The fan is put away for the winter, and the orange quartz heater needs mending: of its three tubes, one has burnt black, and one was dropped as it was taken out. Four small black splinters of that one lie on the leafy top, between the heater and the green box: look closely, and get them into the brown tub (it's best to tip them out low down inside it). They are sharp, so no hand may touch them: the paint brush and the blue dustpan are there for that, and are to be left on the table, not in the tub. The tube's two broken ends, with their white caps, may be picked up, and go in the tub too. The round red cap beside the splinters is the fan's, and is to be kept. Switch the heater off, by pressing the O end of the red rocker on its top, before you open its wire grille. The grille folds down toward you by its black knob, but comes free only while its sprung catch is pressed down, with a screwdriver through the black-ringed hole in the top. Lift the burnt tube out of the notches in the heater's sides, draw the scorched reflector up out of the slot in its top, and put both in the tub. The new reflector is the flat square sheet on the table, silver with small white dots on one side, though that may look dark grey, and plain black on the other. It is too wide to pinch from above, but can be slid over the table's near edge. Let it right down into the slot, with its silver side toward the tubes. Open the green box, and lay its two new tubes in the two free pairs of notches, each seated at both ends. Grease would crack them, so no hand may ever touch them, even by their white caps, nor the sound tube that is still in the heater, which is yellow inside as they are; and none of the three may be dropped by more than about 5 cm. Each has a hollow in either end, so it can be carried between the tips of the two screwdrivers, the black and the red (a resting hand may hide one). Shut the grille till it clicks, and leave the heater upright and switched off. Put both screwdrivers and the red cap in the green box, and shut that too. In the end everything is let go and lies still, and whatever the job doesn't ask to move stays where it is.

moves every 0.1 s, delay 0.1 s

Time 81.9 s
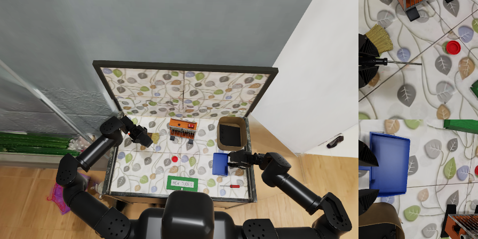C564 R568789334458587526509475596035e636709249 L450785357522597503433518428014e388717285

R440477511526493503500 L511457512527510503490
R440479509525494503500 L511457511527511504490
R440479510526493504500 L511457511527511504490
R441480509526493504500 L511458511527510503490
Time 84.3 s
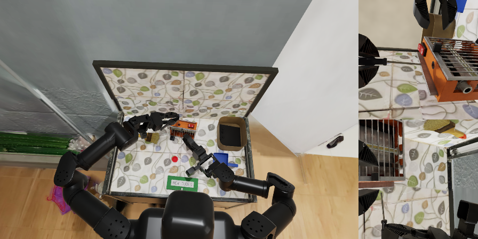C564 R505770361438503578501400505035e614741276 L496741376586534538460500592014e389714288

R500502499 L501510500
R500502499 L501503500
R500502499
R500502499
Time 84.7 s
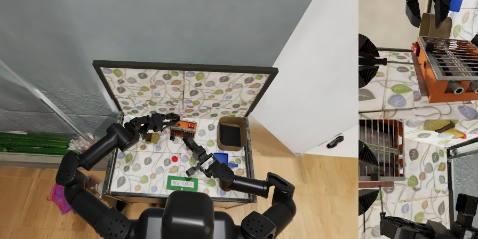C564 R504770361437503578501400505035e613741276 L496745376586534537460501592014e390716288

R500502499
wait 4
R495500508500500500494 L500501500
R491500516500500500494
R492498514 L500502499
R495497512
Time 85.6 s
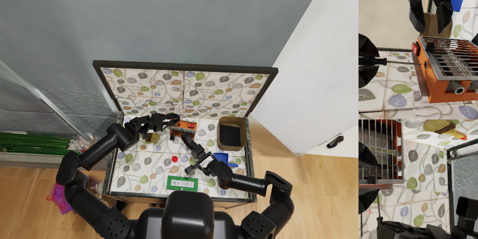C564 R503771364437504578501400505031e611742278 L496745376586534537460501592014e390716288

R494498511 L499502500
R494497512 L499502500
R495497510 L499502499
R496497508 L499502499
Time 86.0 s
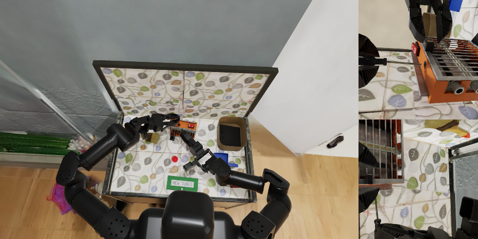C564 R501771368437504578500400505030e609742280 L496745376586534537460501592014e390716288

R497497504 L499504500
R499498502 L499507500
R499498501 L499508499
R499498501 L499508499
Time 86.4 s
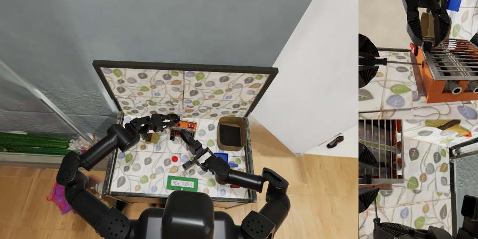C564 R500771369437504578500400505030e608742281 L496747376586534537460500592014e390717288

R499497501 L499505500
R499497501 L499503500
R499498501
R499498501
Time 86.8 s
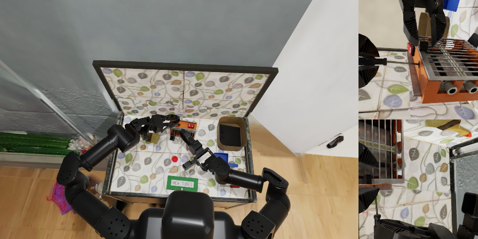C564 R500771369437504578500400505030e608742281 L496748376586534537460501592014e390717288

R499497501
R499497501
R499497501
R499497501
R499497501
R499498501
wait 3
L500503500
L500506500
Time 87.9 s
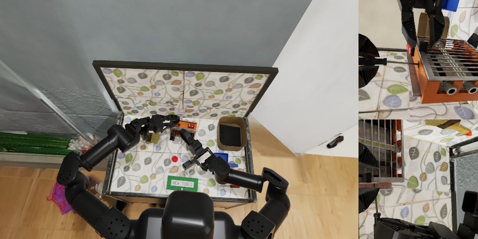C564 R500771369437503578501400505030e608742281 L496748376586534537460501592014e390717288

L500508500
L500508500
R500500500500500500470 L500506500
R500500500500500500470 L500504500
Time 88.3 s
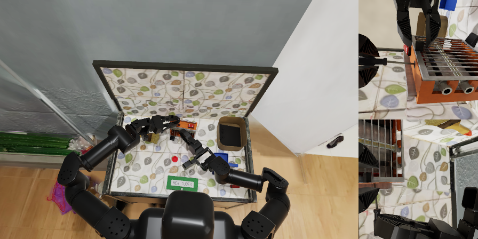C564 R500771370437503578501400505026e608742281 L496750376586534537460500592014e390718288

R500500500500500500479 L500502500
R500500500500500500485 L500502500
R500500500500500500485 L500502500
R500500500500500500485 L500502500
R500500497501500500490 L500502500
R499501494503500500490 L500502500
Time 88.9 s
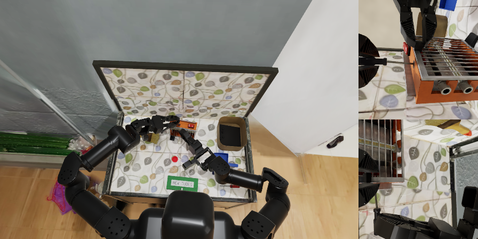C564 R500771370437503578501400505016e608742281 L496750376586534537460500592014e390718288

R498501491505500500490
R498502490505500500490
R499502491503500499490
R498502492503500499490
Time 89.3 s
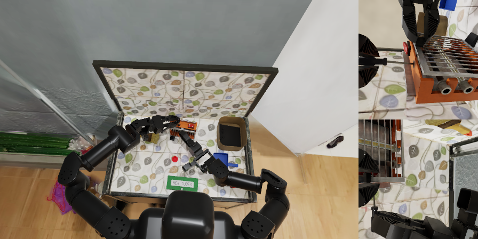C564 R500771367438499578500400499016e608744280 L496750376587534537460500592014e390718288

R498502491504499500490
R498502490504499500490
R498502492
R498501494501500500515
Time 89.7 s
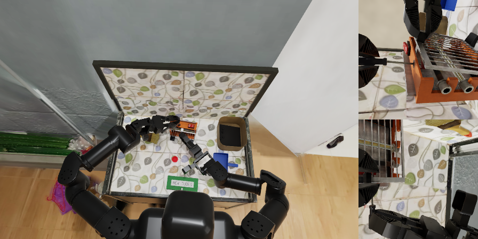C564 R499771365438496578499400494016e607745280 L496750376587534537460500592014e390718288

R498501496500500500515
R498501497500499500512
R499501498500500500505
hold
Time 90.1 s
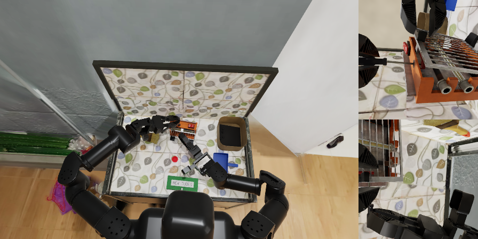C564 R499771364438495578499400493029e607745279 L496750376587534537460500592014e390718288

R500501498
R500502498
R500502498
R500502498
R500502498
R500502498
R500502498
hold
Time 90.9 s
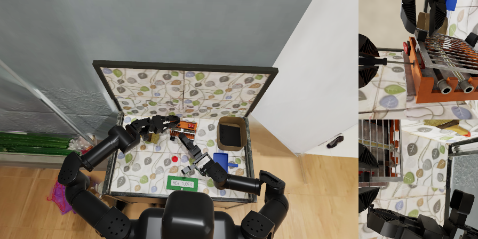C564 R499771364438495578499400493029e607745279 L496750376587534537460500592014e390718288

hold
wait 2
R505502492 L500490499500499501490
R511503483 L500478499
R522505477496501500500 L500472500
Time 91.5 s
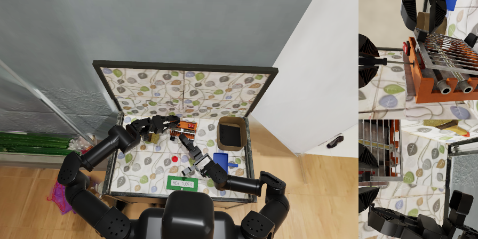C564 R500772361438495578499400493029e609745278 L496750376586535538459501591014e390717288

R531504476494504501500 L501471501
R539503477492506501500 L500476501501499498490
R541504475491506501500 L498480501501497498490
R541502477491507501500 L494486501499492495490
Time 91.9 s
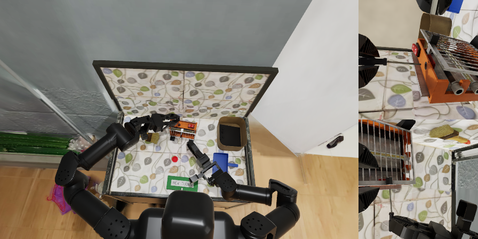C564 R513773351443501582500400502029e618741268 L496744376585536538458502591013e389715288

R539501477491507502500 L492489501496489492490
R530500483493505502500 L488494499493485490490
R522500488495504501500 L485495499492481489490
R511498495 L483497498491479488490
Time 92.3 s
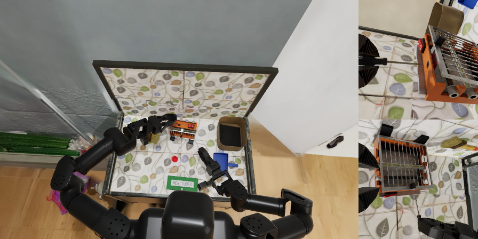C564 R527775344449510586502401512029e626735258 L492743376581532549445512582014e386715284

R503499499 L483497498490478487490
L483497498490478487490
L483497498490478487490
L483498498490478486490
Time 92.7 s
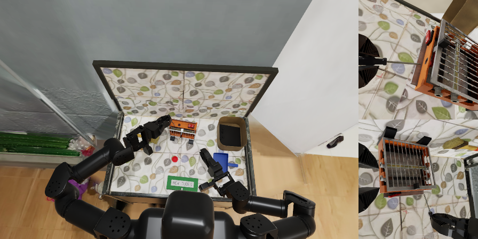C564 R529774342451511586503401514029e628733256 L483745376563530571423538552014e382717276

L483499498490478487490
L483501499490478487490
L485500500491478487490
L485502500490478487490
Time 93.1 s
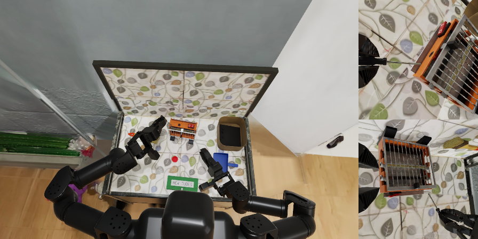C564 R529774342451511586503401514029e628733256 L475747376542534584420557517014e381720273

L488502499489478486490
L488503501484483488490e508511509
L490504501478489490490e506503510
L485499505478489491490
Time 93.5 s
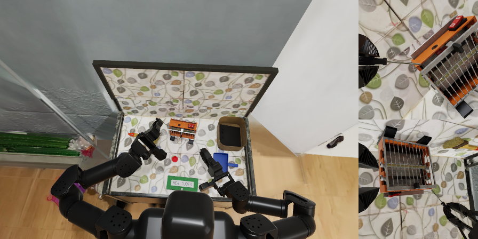C564 R529774342451511586503401514029e628733256 L469753375524550583429568480014e384724276

L486497506479489491490
L487499507478489491490
L487501507478489491490
L488501508478489491490
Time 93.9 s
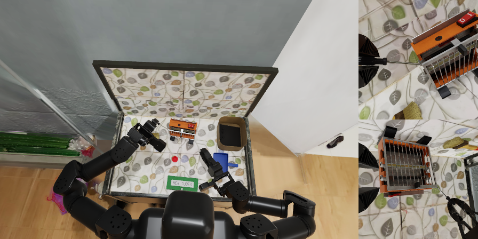C564 R529774342451511586503401514029e628733256 L463757376520575563442561446014e387724281

L488502508478488491490
L488503509478488491490
L488504508477488490490
L488504508477488490490
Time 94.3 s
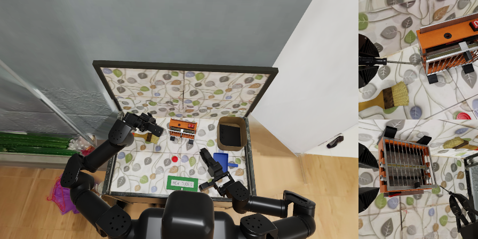C564 R529774342451511586503401514029e628733256 L459763377521591535458541419014e393724289

L488504508477488491490
L490505507477489491490
L491505507477489491490
L495505506483491494490
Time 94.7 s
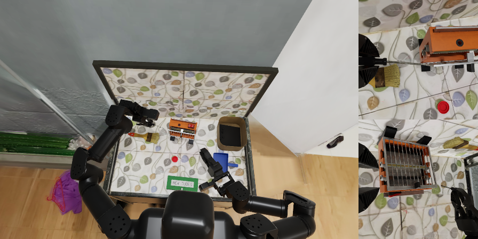C564 R529774342451511586503401514029e628733256 L454767378528596504475512404014e401723297

L501504505490494496490
L510504501496497497490e505492506
L514504500e501492503
L507500500
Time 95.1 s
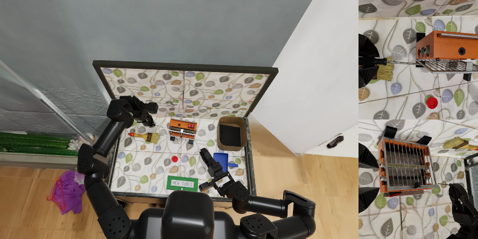C564 R529774342451511586503401514029e628733256 L456771378533594493482499402014e407722302

L502496501
L501494502
L501495502
L501495502
L501495502
L501495502
L501495502
L500495502
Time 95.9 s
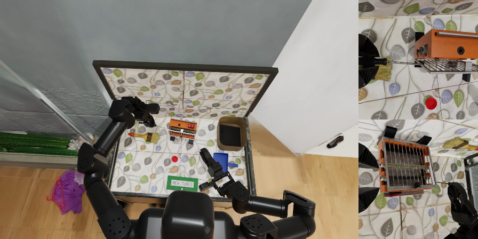C564 R529774342451511586503401514029e628733256 L457772378533594493482499402014e407721302

L500496501
L500498501
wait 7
L508500498
L516501496
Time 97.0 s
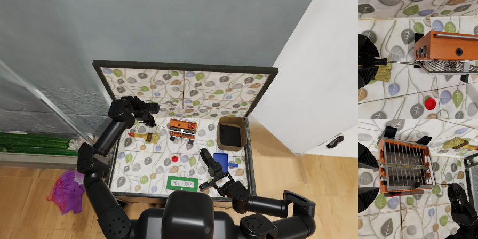C564 R529774342451511586503401514029e628733256 L458771379533594494483500402014e407721302

L518502496
L516503496
L511505495e500495501
L508505492e497493499
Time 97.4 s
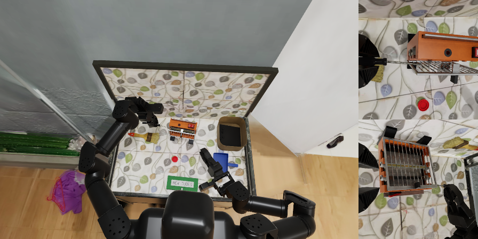C564 R529774342451511586503401514029e628733256 L464771377534594494483500401014e408721303

L500503490
L498503489
L498506482
L497509475
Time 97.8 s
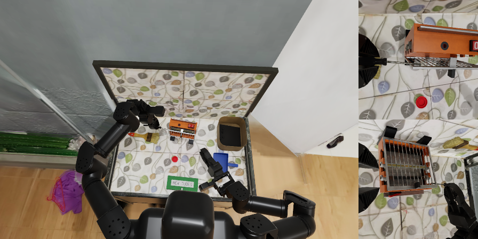C564 R529774342451511586503401514029e628733256 L464772374533594494483500402014e405720301

L496513471
L496516469
L497520468
L497522469
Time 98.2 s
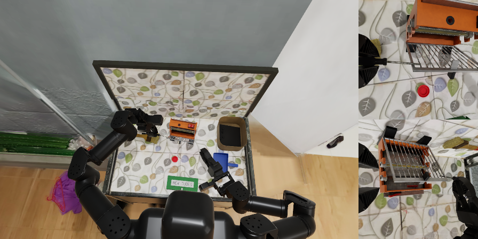C564 R529774342451511586503401514029e628733256 L462776363533594495483500401014e397722294

L497526472
L497528475
L498530477
L498532479
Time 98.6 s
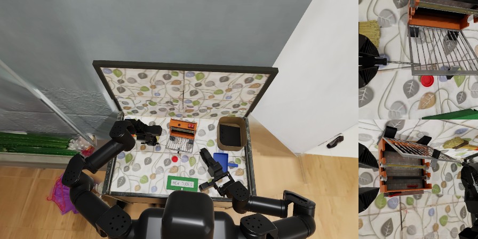C564 R529774342451511586503401514029e628733256 L461786354534594495483501401014e392725287

L498532482
L498531485
L499519491
L499508494
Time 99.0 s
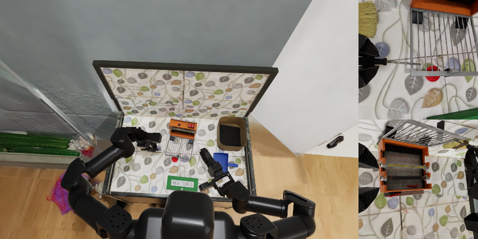C564 R529774342451511586503401514029e628733256 L460797348534594494483500402014e390728283

L500502498
L500502499
L500502499
L500502498
L500502498
L500502499
L500502499
L500502498
L500502498
L500502498
L500502498
R494502504503502499491 L493496500
R489505508505505499491 L486489503
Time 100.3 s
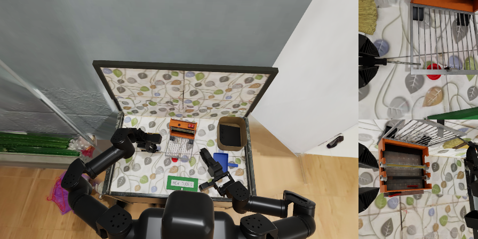C564 R529774343452510587502401513028e626735257 L459797348533594494482500402014e389728283

R479510512507508499493 L486485499
R475512516509510498500 L491485493
R472513518509510498500 L501490481
R473513519509511498500 L508493474
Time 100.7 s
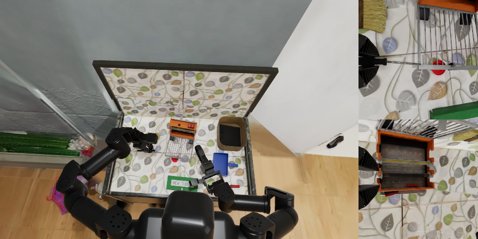C564 R522777349463500593501400501021e614748265 L455793346533594494483500402014e386725280

R476508520506507499500 L512496467
R478505519502503500500 L512496465
R483501523 L512496464
R488499514 L508497478
